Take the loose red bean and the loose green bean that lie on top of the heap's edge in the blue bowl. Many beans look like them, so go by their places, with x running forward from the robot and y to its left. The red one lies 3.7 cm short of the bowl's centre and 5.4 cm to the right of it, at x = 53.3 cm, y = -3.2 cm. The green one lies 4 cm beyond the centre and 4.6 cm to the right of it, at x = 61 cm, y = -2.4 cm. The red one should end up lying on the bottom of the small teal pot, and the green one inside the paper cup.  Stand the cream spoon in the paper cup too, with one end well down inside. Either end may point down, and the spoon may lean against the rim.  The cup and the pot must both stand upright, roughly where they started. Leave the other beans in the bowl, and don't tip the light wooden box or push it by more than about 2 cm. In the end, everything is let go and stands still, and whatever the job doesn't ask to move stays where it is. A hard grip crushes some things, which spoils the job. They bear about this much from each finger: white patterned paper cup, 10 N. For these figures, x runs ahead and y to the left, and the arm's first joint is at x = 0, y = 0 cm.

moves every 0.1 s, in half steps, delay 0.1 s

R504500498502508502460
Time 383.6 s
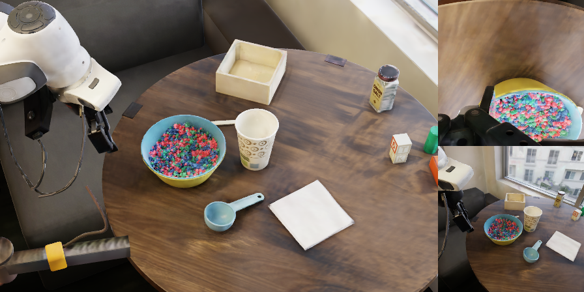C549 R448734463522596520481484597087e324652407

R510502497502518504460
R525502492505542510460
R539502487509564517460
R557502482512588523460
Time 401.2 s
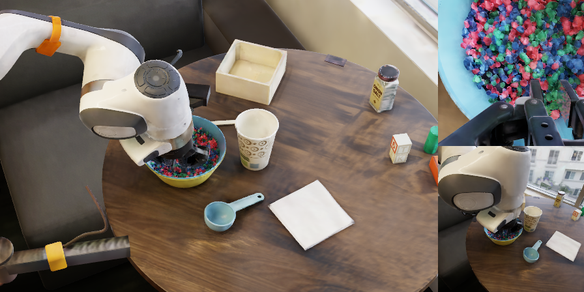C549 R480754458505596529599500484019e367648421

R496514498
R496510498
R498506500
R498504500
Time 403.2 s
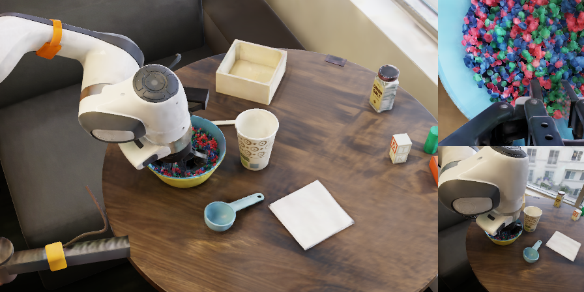C549 R479756458505596528599500484018e367649421

R500502500500500500483
R500500498500500500493
R502498496
R502498496
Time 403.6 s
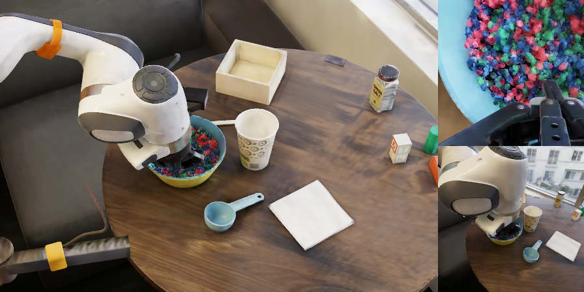C549 R479757458505596529599500484000e367649421

R502498496
R502498496
R502498496
R502498496
R502498496
R502498496
R502498496
R502498498
R502498498
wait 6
R500488502
R500478502
R500460500496504502500
R498444500494506502500
R489430485488512505500
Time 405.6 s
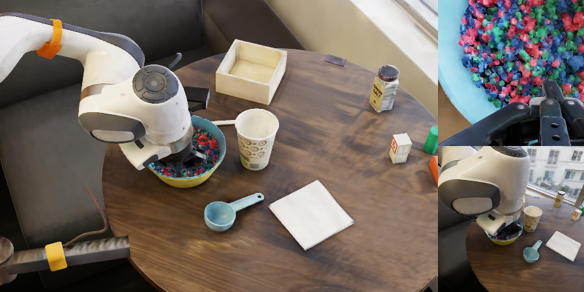C549 R480755458506596529599499483000e366648421

R482420473483518507500
R478432468485518507520
R478446472488516505520
R479466483492512505517
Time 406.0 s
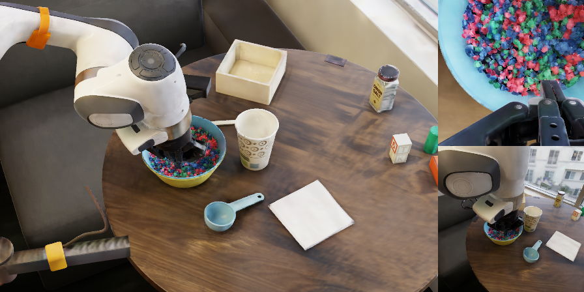C549 R480746454507597524598499478006e362648421

R483482491494508506508
R486490497494506506500
R488492497494504506500
R488492499496504506500
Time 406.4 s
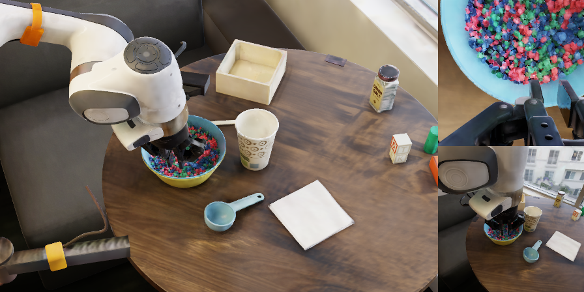C549 R479744453507597522597498476020e360647421

R488492501496504506500
R492492501498504504500
R494492504
R496494504
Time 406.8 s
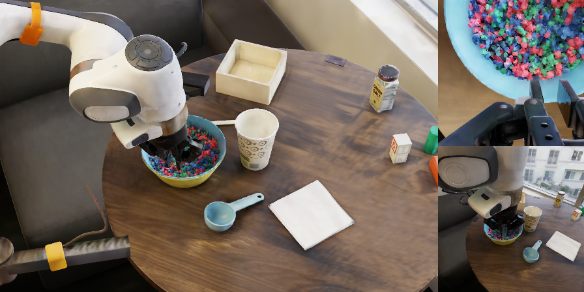C549 R478743452505598520597500474020e360647421

R498496506
R500500504
R500502504
hold
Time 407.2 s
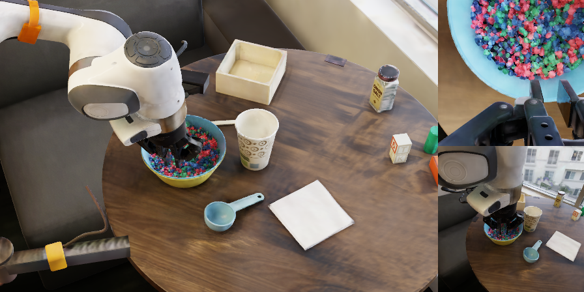C549 R478742452505598520597500474020e360647421

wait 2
R504512504502496498500
R505524510504492498500
R509542517506486498500
R514560523510480497500
R518566525512480495500
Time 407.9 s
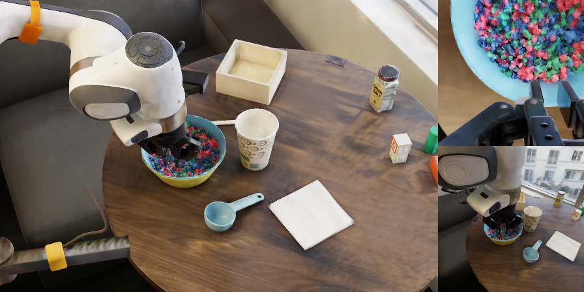C549 R477744454504598520597501477020e361647421

R520564525514482495500
R519552519512486495500
R515540515510490495500
R513532511506494494500
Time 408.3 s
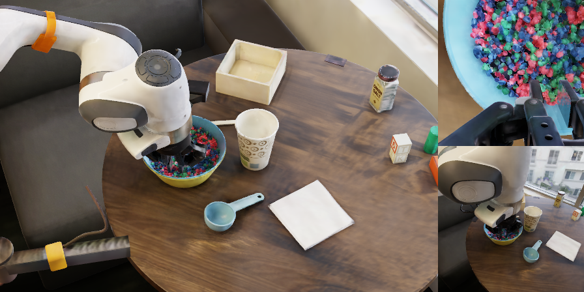C549 R478752456502597524599502484020e365648421

R511526509506496494500
R509520509506498494500
R508516507506498494500
R508514505504498494500
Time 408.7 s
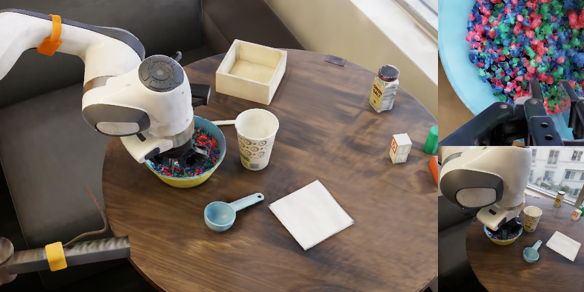C549 R479754457502597525599502485020e367649421

R508512503504498494500
R508512503504498494500
R508510503504498496500
R506510502504498496500
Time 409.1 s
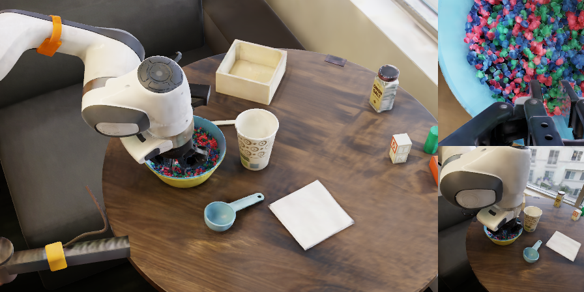C549 R479755458503597525599501485020e367649421

R504508500
R502504498
hold
hold
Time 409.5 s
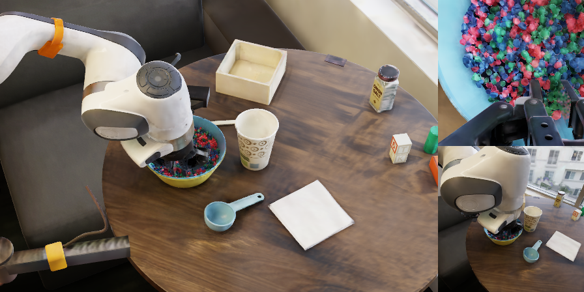C549 R480756458504596527599500486020e368649421

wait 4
R498504500
R498506500498500502500
R498510500496500502500
R498514500494500502500
R498512500494500502500
R498512500494500502500
R498512500
R498510500
R498510500
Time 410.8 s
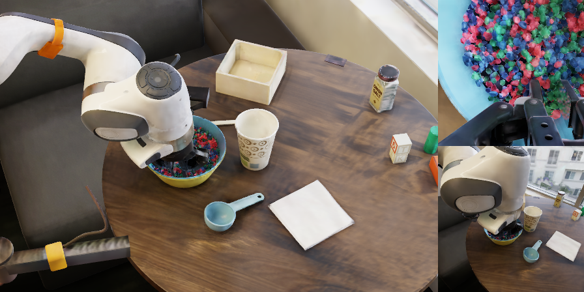C549 R480756458504596527599499486020e368649421

R500510500
R500508500
R500508500
R500508500
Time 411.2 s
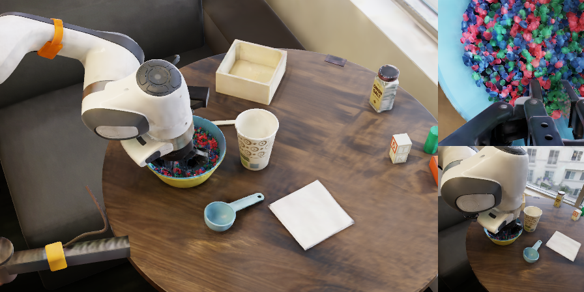C549 R480757458504597525599499486020e368649421

R500506500
R500506500
R500506500
R500506500
R500506500
R500506500
R500506500
R500504500
R500504500
R500504500
R500506500
R500508500
R500510500498498502500
R500512500
R500510500
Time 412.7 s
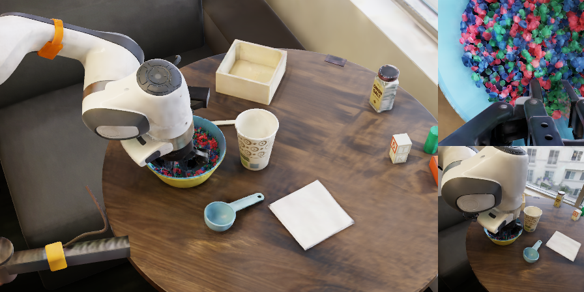C549 R480757458504597524599499486020e368649421

R500510500
R500510500
R500510500
R500510500
R500510500
R500510500
R500510500
R500510500
R500510500
R500510500
R500510500
R500510500
R500510500
R500508500
R500508500498500502492
R500508500498500502492
R500508500498500502494
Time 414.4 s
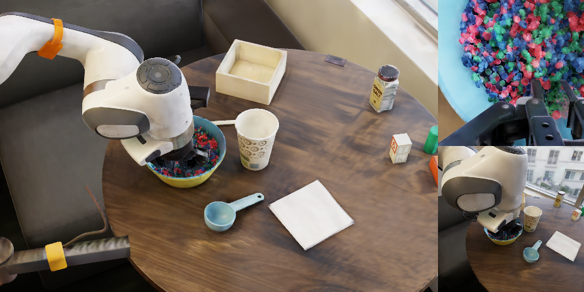C549 R480757458504597524599499486014e368649422

R500510498
R500508498
R500508496
R500506496
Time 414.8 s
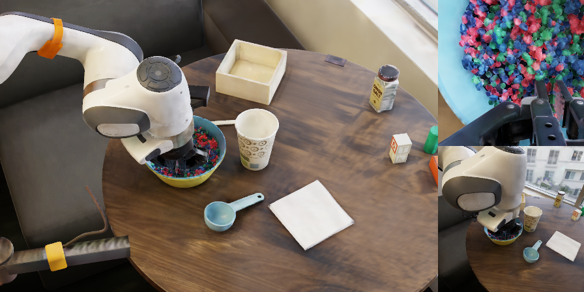C549 R480757459504597523599499486011e368649422

R500504494
R501504492
R501504492
R501504492
R501504492
R501504492
R501504492
R501504492
R501504492
R501504492
R501504492
R501504492
R501504492
R501504492
R501504492
R501504492
R501504492500500502488
R501504492500500502488
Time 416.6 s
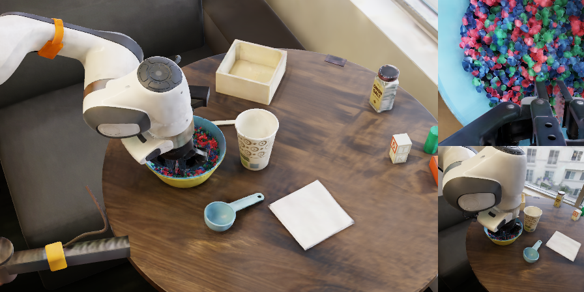C549 R480758459504597523599499486010e369649422

R501504492500500502491
R501502492
R503496490
R503492492
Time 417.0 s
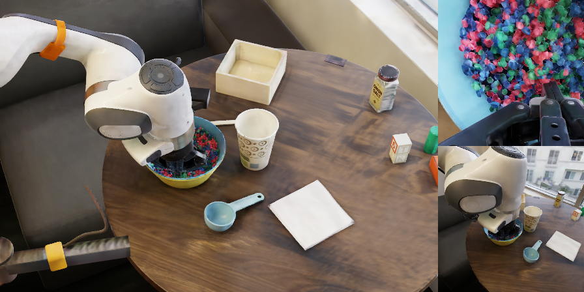C549 R479759459503597523599500486000e369649422

R503492492
R503492492
R503492492
R503492492
R500492494
R500492498
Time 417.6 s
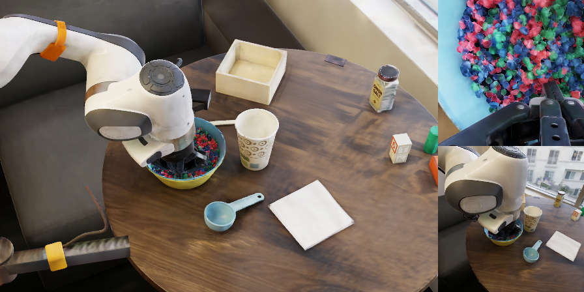C549 R480759458503597523599500485000e369649422

R498494500
R498494502
R498494502
R498494502
R498494502
